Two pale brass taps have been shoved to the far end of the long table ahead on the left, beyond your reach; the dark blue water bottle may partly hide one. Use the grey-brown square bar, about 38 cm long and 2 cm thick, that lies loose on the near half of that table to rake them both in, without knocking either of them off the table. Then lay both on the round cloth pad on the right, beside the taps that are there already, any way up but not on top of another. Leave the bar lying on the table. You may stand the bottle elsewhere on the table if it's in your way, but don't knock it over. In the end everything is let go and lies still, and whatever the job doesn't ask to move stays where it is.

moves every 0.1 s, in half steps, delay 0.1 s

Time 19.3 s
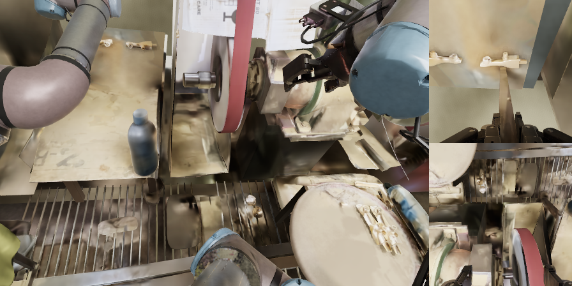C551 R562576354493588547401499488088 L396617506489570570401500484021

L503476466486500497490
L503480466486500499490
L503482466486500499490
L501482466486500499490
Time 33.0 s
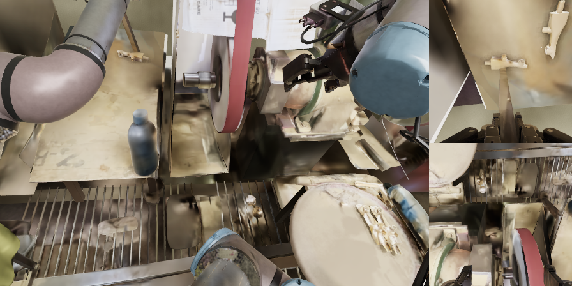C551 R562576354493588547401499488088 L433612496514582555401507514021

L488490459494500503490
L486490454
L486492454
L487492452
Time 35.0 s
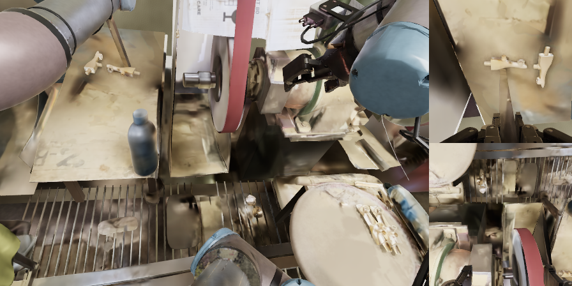C551 R562576354493588547401499488088 L431611469510584553401504513021

L495494451502498504490
L496488455
L498480460
L503470470
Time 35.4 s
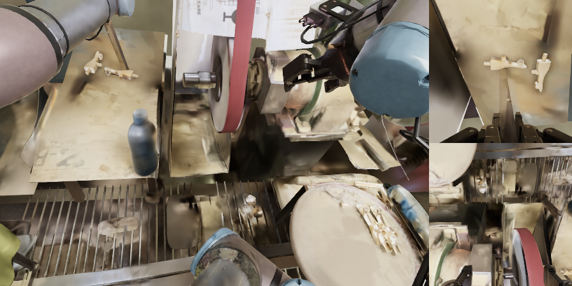C551 R562576354493588547401499488088 L430611463509584553401503512021

L506460479
L508454485
L509450489
L511448491
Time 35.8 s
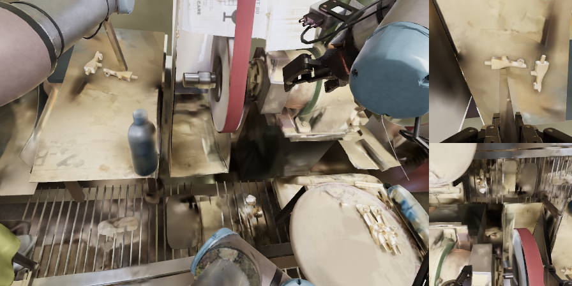C551 R562576354493588547401499488088 L431607460508584553401503512021

L511444495
L513444495
L513444495
L508456497
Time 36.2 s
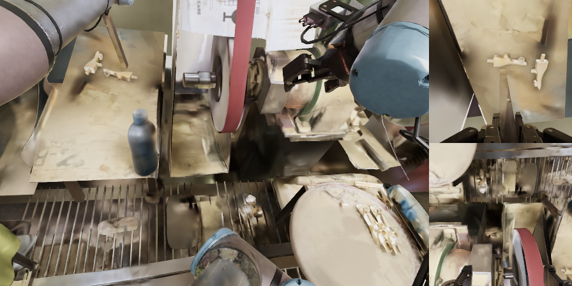C551 R562576354493588547401499488088 L432602460508584553401503512021

L506468497
L502478498
L502484498
L500488500
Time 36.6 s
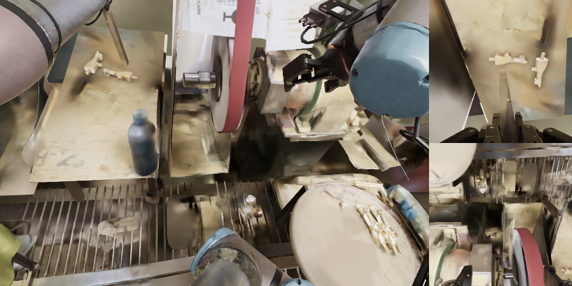C551 R562576354493588547401499488088 L433599459508584553401503512021

L500490500
L500490500
L500494500
L500496500
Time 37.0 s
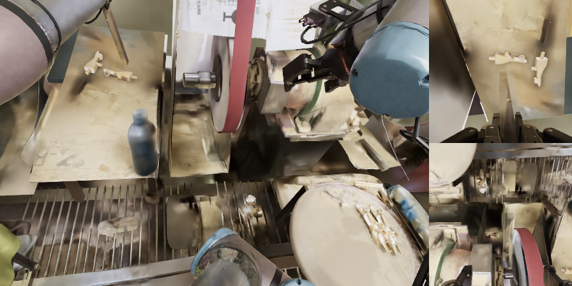C551 R562576354493588547401499488088 L433598459508584553401502512021

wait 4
L500502498
L498504498500502502490
L497506494502506504490
L493508491503512508490
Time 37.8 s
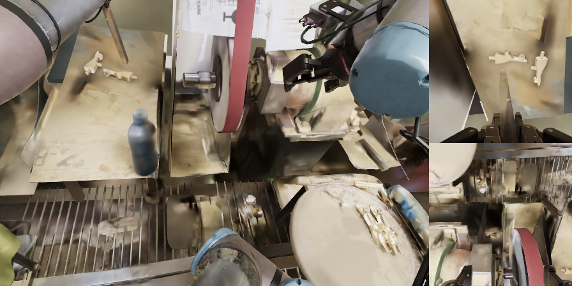C551 R562576354493588547401499488088 L433597459508584553401502512021

L491510487503518512490
L488512483504524517490
L482516478506530521490
L480518476508534523490
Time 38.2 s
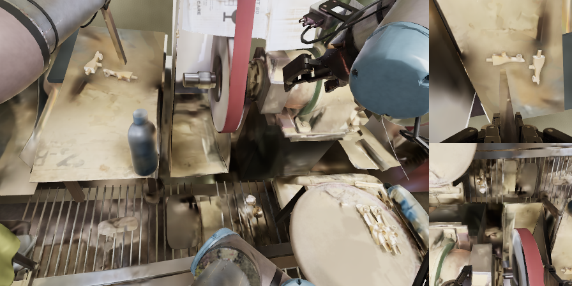C551 R562576354493588547401499488088 L432598458508584554402498518021

L479520472507540527490
L475522467509544529490
L474524461509548533490
L472526457511552535490
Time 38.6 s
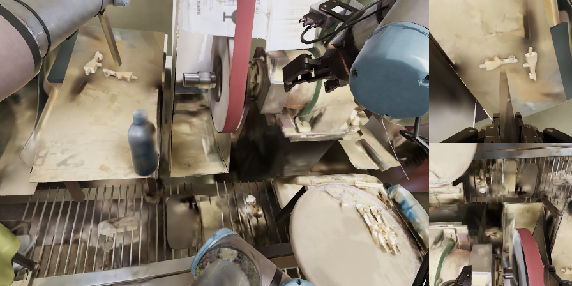C551 R562576354493588547401499488088 L430600455508583555407487533021

L473530451510556539490
L471532447512558541490
L469534443512562543490
L468534439511564547490
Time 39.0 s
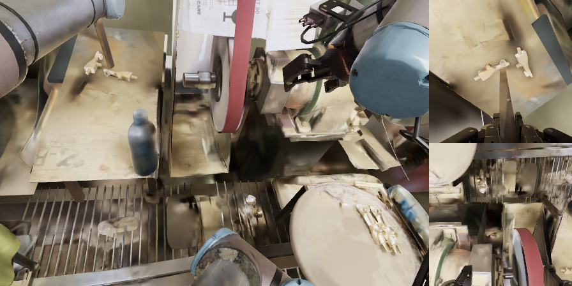C551 R562576354493588547401499488088 L427603449508582557420471552021

L466536434513566550490
L467536430513568552490
L467538426513568554490
L467540422513570554490
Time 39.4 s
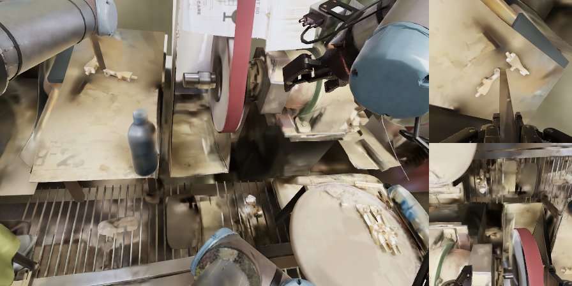C551 R562576354493588547401499488088 L423607442507580559444454569021

L466540418513570556490
L466542416512570558490
L466542412514570558490
L469542410514570560490
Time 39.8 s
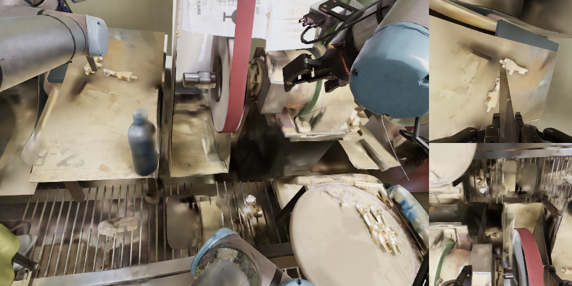C551 R562576354493588547401499488088 L419612432507579561478441578021

L469542408512570559490
L471540407512570559490
L471540405512568559490
L473540405512566559490
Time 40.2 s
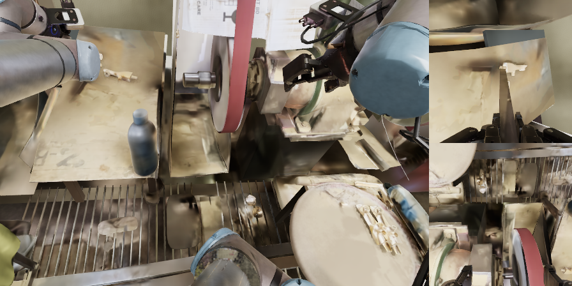C551 R562576354493588547401499488088 L415617422506577564516436575021

L475538405512564559490
L475538405510562557490
L477536405510560557490
L479534407511556555490
